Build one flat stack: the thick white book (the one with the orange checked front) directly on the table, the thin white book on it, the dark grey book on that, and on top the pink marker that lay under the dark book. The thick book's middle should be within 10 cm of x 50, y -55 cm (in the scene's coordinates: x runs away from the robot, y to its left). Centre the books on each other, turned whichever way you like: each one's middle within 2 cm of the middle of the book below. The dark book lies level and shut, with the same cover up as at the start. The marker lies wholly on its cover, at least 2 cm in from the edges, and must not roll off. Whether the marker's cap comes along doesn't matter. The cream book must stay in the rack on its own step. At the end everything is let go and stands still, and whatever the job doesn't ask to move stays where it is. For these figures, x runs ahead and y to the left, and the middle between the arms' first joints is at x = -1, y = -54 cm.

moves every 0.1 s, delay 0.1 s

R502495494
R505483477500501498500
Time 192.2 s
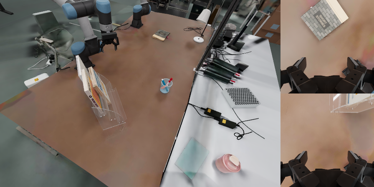C552 R447643451499600499408499461085 L566642688497600501407498464085

R509465450499501495500
R510444418499502492500
R505425387497502489500
R502437403498502491500
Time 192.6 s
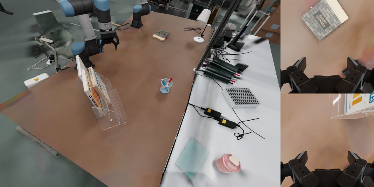C552 R449633437504600498407503462085 L566642688497600501407498464085

R491428385496502489500
R490447414496501492500
R478437395494502491500
R463430380492502491500
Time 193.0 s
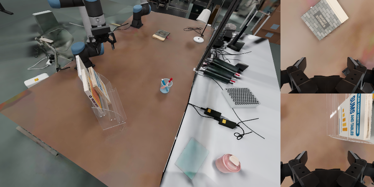C552 R448618413512599494407509463085 L566642688497600501407498464085

R467443401494502493500
R454438392492502493500
R446441396491501494500
R455455420493501495500
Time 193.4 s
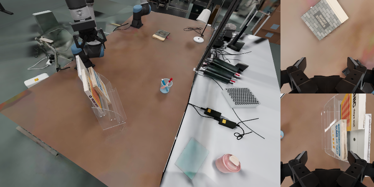C552 R440602387518597487407513464085 L566642688497600501407498464085

R453459427493501496500
R461470445495501497500
R472480462497501498500
R482488476
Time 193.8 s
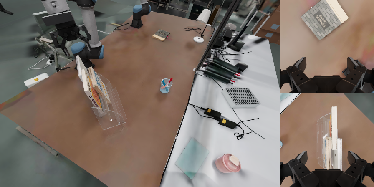C552 R429592370521596481408514464085 L566642688497600501407498464085

R490494487
R495498494
R497500498
hold
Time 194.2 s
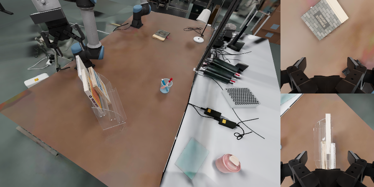C552 R427591367522596481408514464085 L566642688497600501407498464085

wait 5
R503507495499500500500
R508525484498500500500
R516550470496500499500
R524575460494500498500
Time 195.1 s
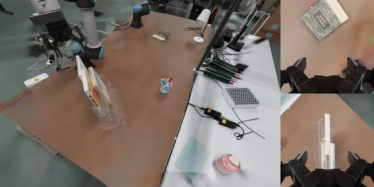C552 R427594365522595480408514464085 L566642688497600501407498464085

R529591457493500498500
R530594462493500497500
R526580472494500498500
R519557483496500498500
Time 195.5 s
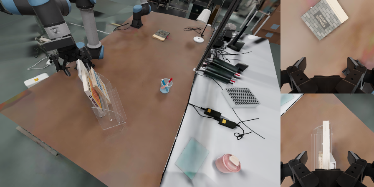C552 R434615354524594475408514464085 L566642688497600501407498464085

R512535491
R507519496
R504510499
R503505500
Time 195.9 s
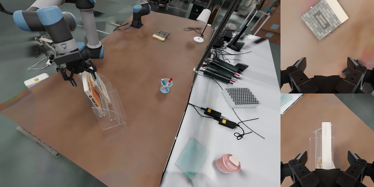C552 R436623352525593473408514464085 L566642688497600501407498464085

R502502501
hold
hold
hold
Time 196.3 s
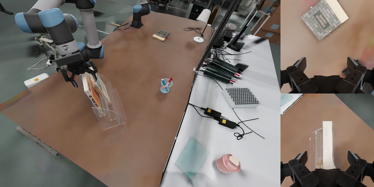C552 R437624352525593473408514464085 L566642688497600501407498464085

hold
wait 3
R500498499
hold
hold
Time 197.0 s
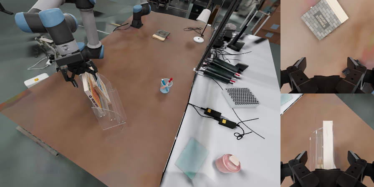C552 R437623352525593473408514464085 L566642688497600501407498464085

hold
hold
hold
hold
R499501500500500500460
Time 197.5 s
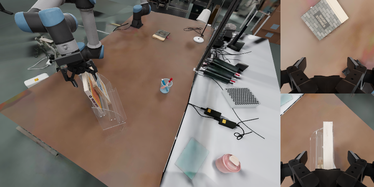C552 R437623352525593473408514464085 L566642688497600501407498464085

R499501500500500500460
R500501500500500500460
hold
R500501500500500500460
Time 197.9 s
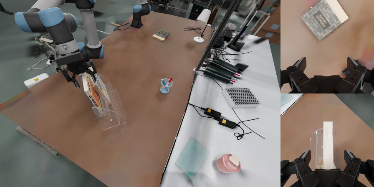C552 R437623352525593473408514463057 L566642688497600501407498464085

R500501500500500500460
R500501500500500500460
R500501500500500500460
R500500501500500500468
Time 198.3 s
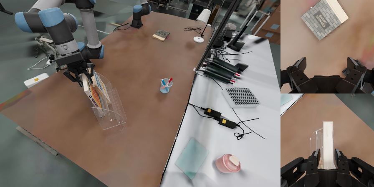C552 R437623352525593473408514463018 L566642688497600501407498464085

R500500501500500500482
R500500501500500500483
R500500501500500500483
R500500501501500500483
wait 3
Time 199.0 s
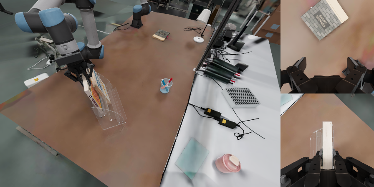C552 R437623352525593473408514463017 L566642688497600501407498464085

hold
R498488499
R497476498
R494454497
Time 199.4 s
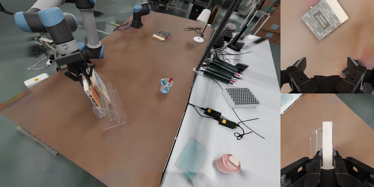C552 R437622353525593474408514464017 L566642688497600501407498464085

R492435496
R490419495
R488409495
R491427496
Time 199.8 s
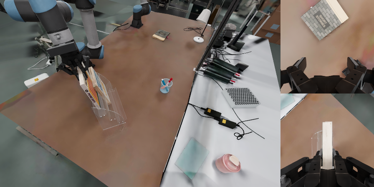C552 R435607352525593474408514464017 L566642688497600501407498464085

R497426502
R504426509
R520428523
R533431536
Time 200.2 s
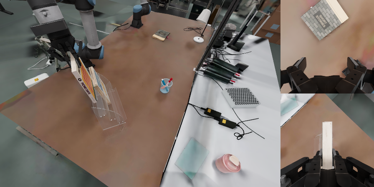C552 R434589352525593474408514464017 L566642688497600501407498464085

R545435547
R538452540
R541454543
R544453546
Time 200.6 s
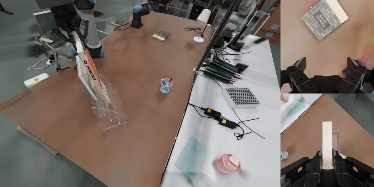C552 R443576362525593474408515464017 L566642688497600501407498464085

R549449552
R539459542
R540459542
R540459542
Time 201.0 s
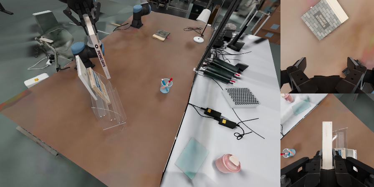C552 R454565373525593474408514464017 L566642688497600501407498464085

R531468532
R522476523
R513485513
R507492506
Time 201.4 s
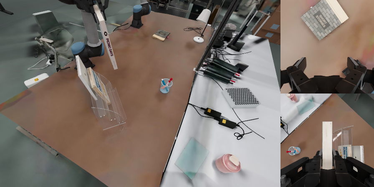C552 R460559381525593474408514464017 L566642688497600501407498464085

R504495503
R502497501
R501498500
hold
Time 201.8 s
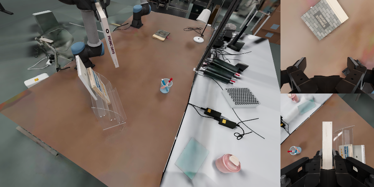C552 R461557381525593474408514464017 L566642688497600501407498464085

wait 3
R508506499500498500490
R529521497503494498490
R563545498507486494490
R603575504513477491490
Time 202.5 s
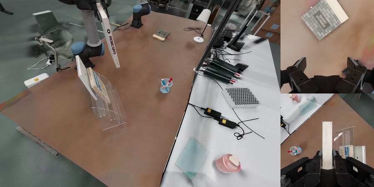C552 R465560381526593475409515461017 L566642688497600501407498464085

R592567505512480491490
R622592519516473489490
R594572518513479491490
R624599540517472488490
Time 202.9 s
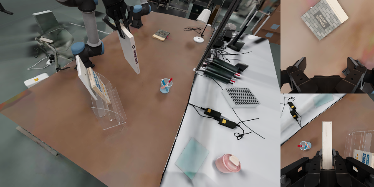C552 R490578382537592491420527447017 L566642688497600501407498464085

R596579535514478491490
R626610564519471487490
R597587555516478490490
R572567545512483493490
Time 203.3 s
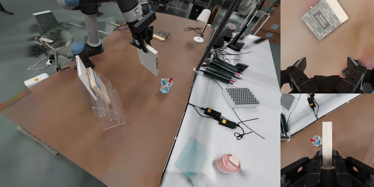C552 R517599393545588512435542436017 L566642688497600501407498464085

R592593576517477490490
R571574563514482492490
R597611609522474488490
R575590591518479491490
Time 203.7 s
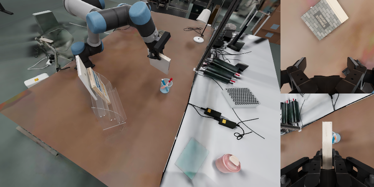C552 R536618408548583530450554432017 L566642688497600501407498464085

R555569573514484493490
R563593610519479491490
R546572588515484493490
R555604638523477490490
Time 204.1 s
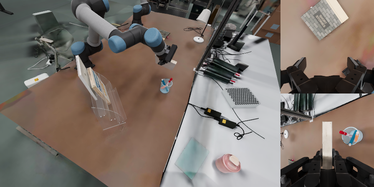C552 R552639430547573549465566434017 L566642688497600501407498464085

R540583613519481492490
R527563588515486494490
R522580620520483493490
R514562594515487494490
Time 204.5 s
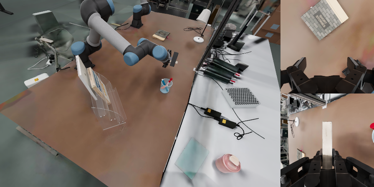C552 R562658456543562566479577440017 L566642688497600501407498464085

R508584636522482493490
R503566609517486494490
R492579636522484494490
R490559604517488496490
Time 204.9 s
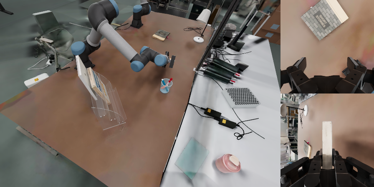C552 R564675484536549579491587451017 L566642688497600501407498464085

R479565620520487495490
R481548590515490497490
R473550597516490497490
R469546592516491497490
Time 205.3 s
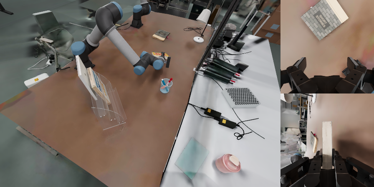C552 R560689509530536589499593463017 L566642688497600501407498464085

R471539578514492498490
R478528556510494499490
R485517535507497500490
R491509518504498500490
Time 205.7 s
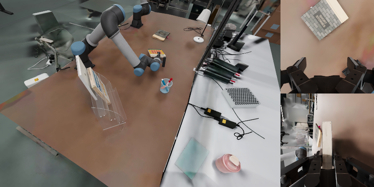C552 R554698526524526593503596473017 L566642688497600501407498464085

R495505509
R497503504
R498502503
R499501502
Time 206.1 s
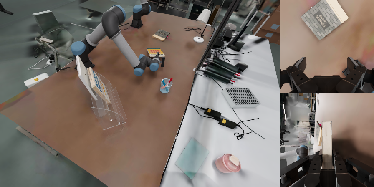C552 R553699528524524594503597474017 L566642688497600501407498464085

hold
hold
hold
hold
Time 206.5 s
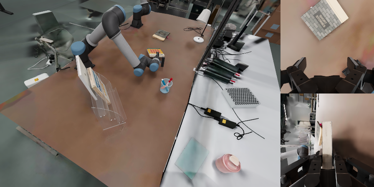C552 R553699529523524594503597475017 L566642688497600501407498464085

hold
R500502499
R500505499
R500507498
R500509498499501500490
R500508499496501500514
R501506499494501499512
R501506500488500499527
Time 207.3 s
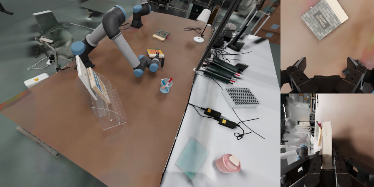C552 R553701529524525594502596473017 L566642688497600501407498464085

R501507501484500498527
R501509504479500497536
R501509505475500497530
R502510504473500496517
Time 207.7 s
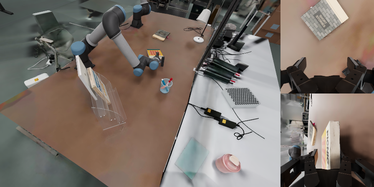C552 R553704530524540589504591458051 L566642688497600501407498464085

R502511502472500496515
R503508495478500497500
R503504489485500497500
R503501484491500498500
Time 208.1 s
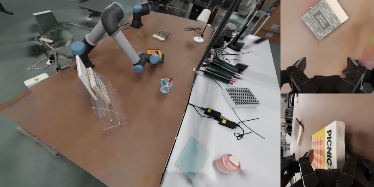C552 R553707530525554581505582443059 L566642688497600501407498464085

R503498481495500498500
R503497479497500499500
R504496478
R504496477
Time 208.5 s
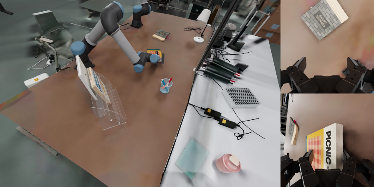C552 R553708526525557579506580441059 L566642688497600501407498464085

R505495476
R505484474
R505473472
R506455463
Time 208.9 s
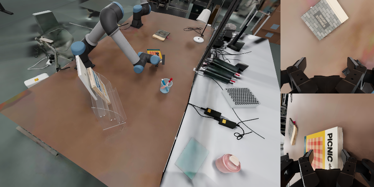C552 R554706521525557579506580440059 L566642688497600501407498464085

R507440456
R507429449
R506442458
R505438455
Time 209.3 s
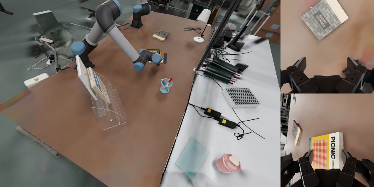C552 R555693511525557579506580440059 L566642688497600501407498464085

R505436453
R506429449
R505442458
R505439456
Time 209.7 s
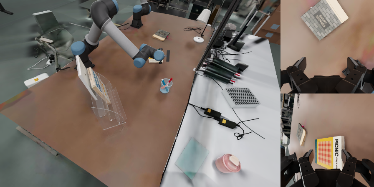C552 R557679501525557579506580440059 L566642688497600501407498464085

R505436454
R504448463
R502461472
R501475482
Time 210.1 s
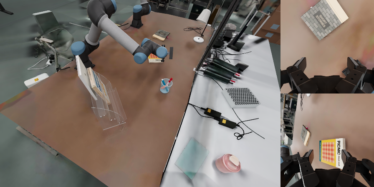C552 R558667492525557579506580440059 L566642688497600501407498464085

R500485489
R500491493
R500494495
R500495497
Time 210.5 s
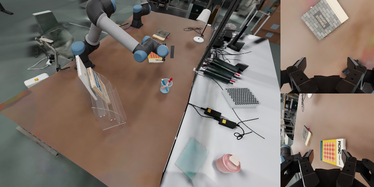C552 R558664490525557578506580440059 L566642688497600501407498464085

R500497498
hold
hold
hold
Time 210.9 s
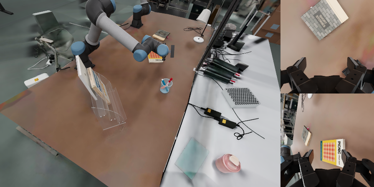C552 R558663489525557578506579440059 L566642688497600501407498464085

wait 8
R498498494500501500500
R493490473498504500500
R484478442495509500500
R470462404490514501500
R451446367486520502500
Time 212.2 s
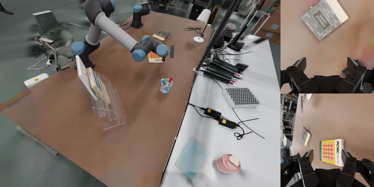C552 R556660481529559576504578438059 L566642688497600501407498464085

R456454387488517502500
R435444366485522503500
R448458401489517502500
R423447379486522504500
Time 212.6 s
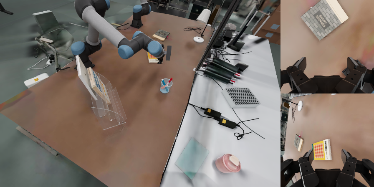C552 R544648451539567563492571430059 L566642688497600501407498464085

R437458408489517503500
R407446386485523506500
R425458414489518505500
R392446396485525508500
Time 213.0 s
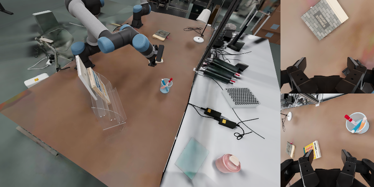C552 R527637426546574549478563425059 L566642688497600501407498464085

R413458422489519506500
R379447410486526509500
R404459434489520507500
R372449428486527510500
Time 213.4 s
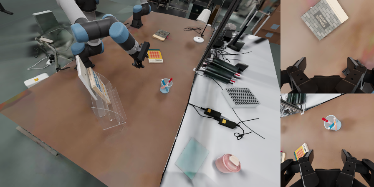C552 R504626405549581532461553425059 L566642688497600501407498464085

R399461448490521508500
R370453447488527511500
R398464463491521509500
R373458466489526512500
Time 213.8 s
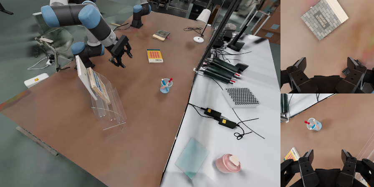C552 R477616391547587514443542430059 L566642688497600501407498464085

R402468478492520509500
R382463484491524512500
R371461493490527514500
R395468497492523512500
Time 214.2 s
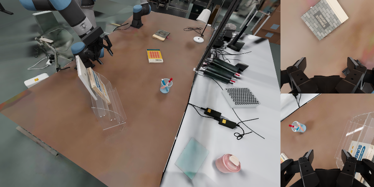C552 R450607385540591499427532439059 L566642688497600501407498464085

R392468506493524512500
R401471512494523512500
R410475516495521511500
R429480516496517509500
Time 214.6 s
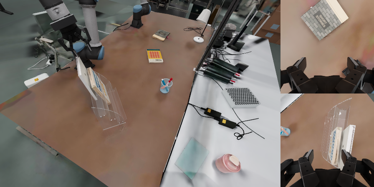C552 R425600386530595487414520453059 L566642688497600501407498464085

R451487512497512506500
R471492509498507504500
R484496505499504502500
R492498503
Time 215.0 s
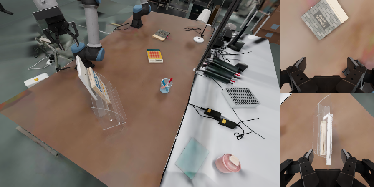C552 R414597389524595482409515461059 L566642688497600501407498464085

R496499502
R497499501
R498499501
hold
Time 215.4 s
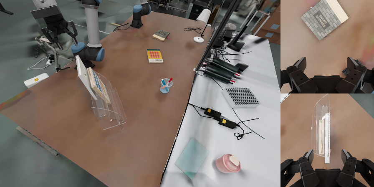C552 R413597389523596481409515462059 L566642688497600501407498464085

hold
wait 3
R502505496
R506521489498500500500
R513542480496501499500
